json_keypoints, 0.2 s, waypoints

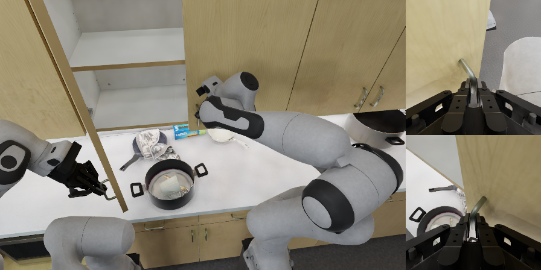R 436 -81 453, 48 42 -77, 65 -76 -1, 8. L 123 272 447, -12 -63 -77, -98 18 0, 8. Camera -373 10 1149, 70 -9 -71, -13 -99 0
{"right": {"points": [378.2, -131.2, 544.9, 427.3, -70.4, 452.7, 445.5, -91.7, 452.6]}, "left": {"points": [137.3, 347.7, 539.3, 109.2, 275.0, 447.0, 136.9, 269.8, 446.9]}}

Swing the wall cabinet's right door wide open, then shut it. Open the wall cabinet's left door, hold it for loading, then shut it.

{"right": {"points": [397.0, -128.0, 544.8, 452.5, -73.8, 452.7, 464.4, -90.0, 452.6]}, "left": {"points": [137.2, 347.8, 539.2, 113.1, 274.3, 446.9, 132.9, 270.4, 447.0]}}
